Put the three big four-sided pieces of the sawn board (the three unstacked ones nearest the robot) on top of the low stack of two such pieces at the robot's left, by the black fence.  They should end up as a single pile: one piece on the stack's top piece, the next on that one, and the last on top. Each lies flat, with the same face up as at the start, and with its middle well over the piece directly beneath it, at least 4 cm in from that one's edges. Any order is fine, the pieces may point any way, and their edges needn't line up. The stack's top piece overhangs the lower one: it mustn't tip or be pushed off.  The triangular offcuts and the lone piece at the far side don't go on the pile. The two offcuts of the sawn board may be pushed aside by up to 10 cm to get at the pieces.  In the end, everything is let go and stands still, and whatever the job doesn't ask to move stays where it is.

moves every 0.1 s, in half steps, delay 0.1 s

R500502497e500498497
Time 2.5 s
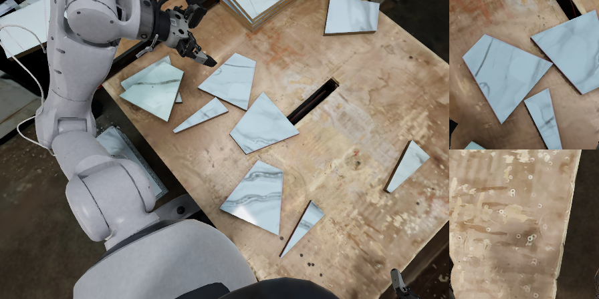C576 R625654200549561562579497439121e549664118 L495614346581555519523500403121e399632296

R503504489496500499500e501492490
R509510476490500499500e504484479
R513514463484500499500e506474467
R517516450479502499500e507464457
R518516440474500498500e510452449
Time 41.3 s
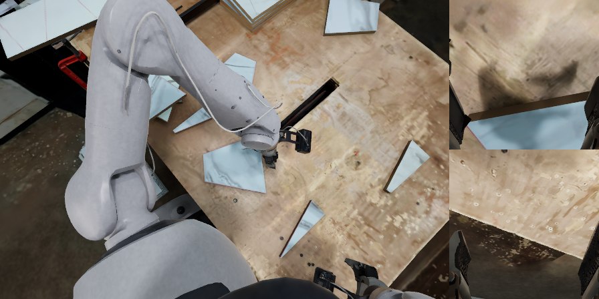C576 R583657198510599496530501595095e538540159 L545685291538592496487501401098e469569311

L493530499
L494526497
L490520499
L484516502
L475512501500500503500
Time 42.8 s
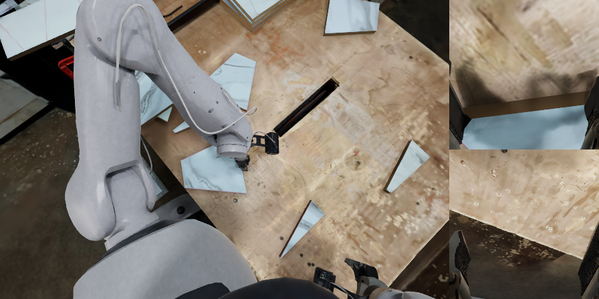C576 R583657198510599496530501595095e538540159 L519692291523597502501501400098e462569313

L435502493499490513500
L443500493499492510500
L450502491499492510500
L463502495499494507500
L469502495499496507500
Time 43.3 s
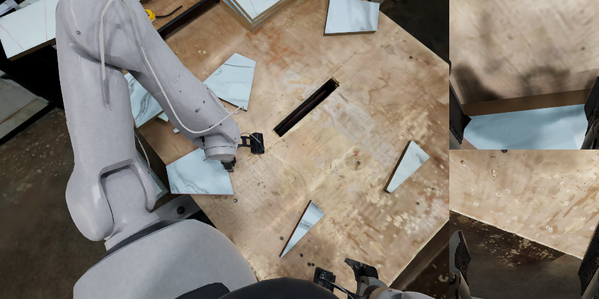C576 R583657198510599496530501595095e538540159 L506693290514599502508501400098e456567313

L483496498
L496492499
L510474504
L518456504
L528430508
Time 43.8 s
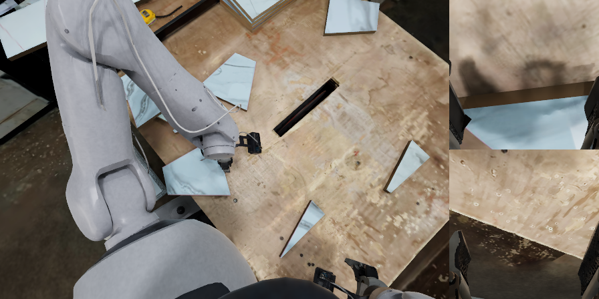C576 R583657198510599496530501595095e538540159 L503690289510599502509501400098e454564311

L530414509
L524442509
L513478507
hold
hold
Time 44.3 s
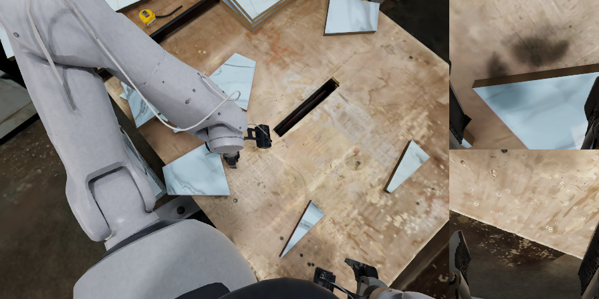C576 R583657198510599496530501595095e538540159 L508677291511599502509501400098e448559307

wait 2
L501502499e500504503
L511504497497502494500e495510509
L523506497495504487500e486522517
L535508498494504480500e479534525
L544510495494506475500e472546529
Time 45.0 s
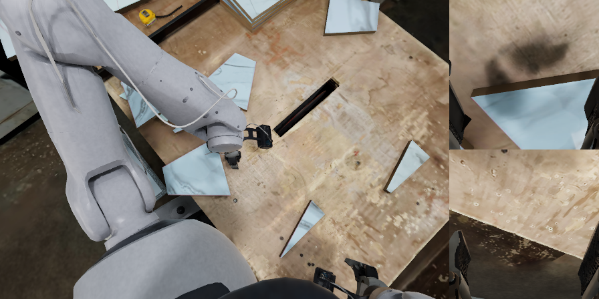C576 R583657198510599496530501595095e538540159 L511678290517599500507499400098e446562309

L554510493492506468500e465556533
L558506491491506463500e457566534
L559502496492504459500e450574530
L559496501493502455500e441582524
L557488507493498452500e432590516
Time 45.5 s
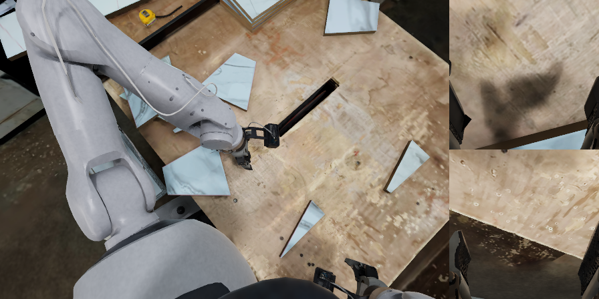C576 R583657198510599496530501595095e538540159 L525679290547588493500492400098e435577316

L550480514493496449500e424594505
L540476524497492448500e419594492
L526472536502488449500e415594479
L510468545503486450500e411590463
L491466553507482452500e407584447
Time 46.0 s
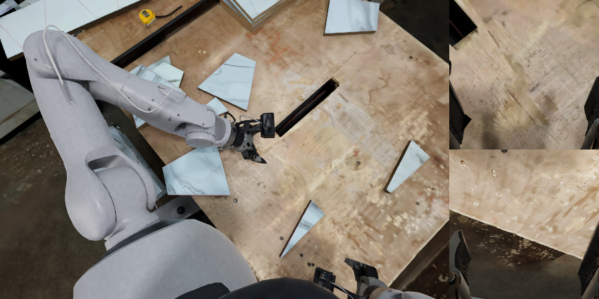C576 R583657198510599496530501595095e538540159 L536672295582558495500492400098e416599315

L470472560512478456500e408572432
L456470555516480460500e413564420
L441472554520478464500e416552406
L425480550523478470500e421540397
L416484539525480477500e429528391
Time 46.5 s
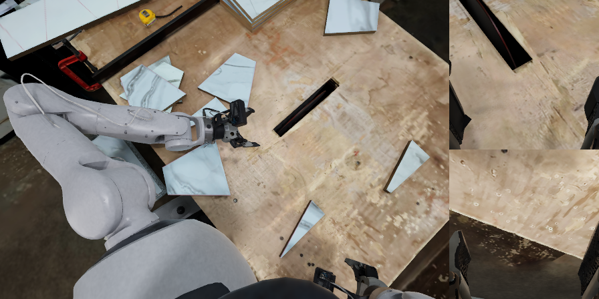C576 R583657198510599496530501595095e538540159 L527663308596522515514505401098e394616296

L409488532526480484500e438514386
L409492521528482488500e449504385
L410494508527484492500e459496389
L412500499524488498500e469488393
L419502492523490502500e478482399
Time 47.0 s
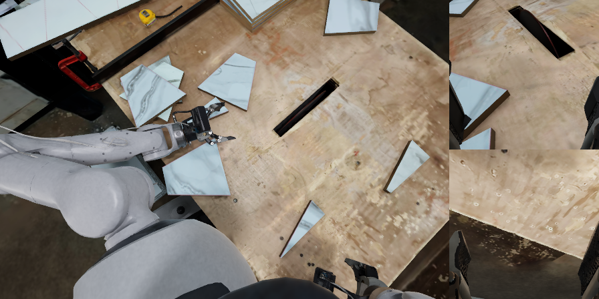C576 R583657198510599496530501595095e538540159 L506660313595503531529526408098e381619269

L428504489523492505500e486480410
L437506485520494505500e492480421
L447506486516496507500e497480434
L457506487511496505500e499482446
L469504489509496505500e500486462
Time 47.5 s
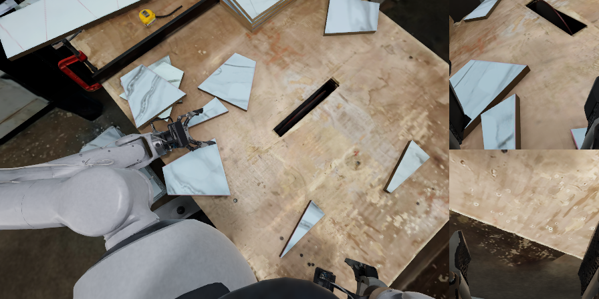C576 R583657198510599496530501595095e538540159 L491660309593501536532543415098e378615249

L481504493504498504500e501490476
L491500497e501496490
hold
hold
hold
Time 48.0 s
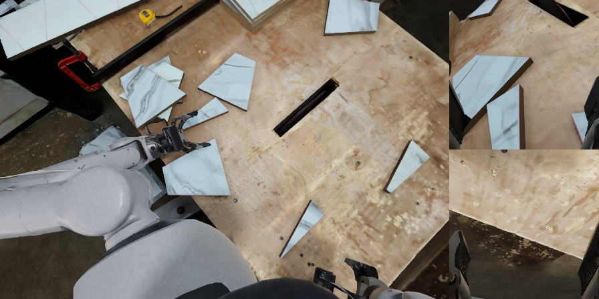C576 R583657198510599496530501595095e538540159 L487661308593502537532546417098e378613244

hold
L492496506508498500500e500500494
L466490518524494501500e502502477
L433486530545488505500e507502455
L404484525562486510500e513502435
L387494503571490518500e521500420
L379512473574498529500e528500413
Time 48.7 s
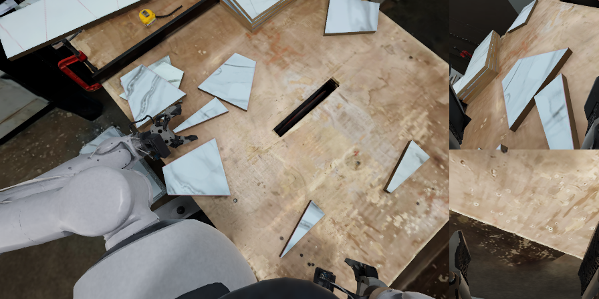C576 R583657198510599496530501595095e538540159 L473657311591490540534574442098e380613234

L378534442569504541500e533500410
L382558415561512547500e540498411
L391576399547516550500e542498421
L406580399532516547500e541498434
L424566414519512538500e534498450
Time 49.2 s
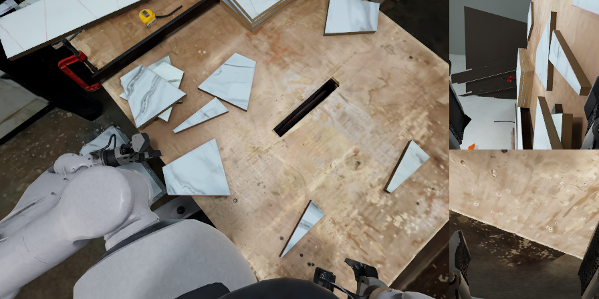C576 R583657198510599496530501595095e538540159 L446669290596506526497599489098e388613215

L451542445509508525500e520498470
L478516479502502510500e508500488
L494502497
hold
hold
